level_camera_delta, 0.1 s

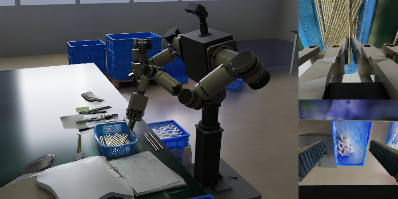R -87 730 2219, 2 100 -3, -36 4 93, 76. L -97 739 1599, -29 94 -17, 90 33 30, 7. Camera 845, 0 34 94, 100 0 0

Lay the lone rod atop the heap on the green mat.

L533483503500498494494
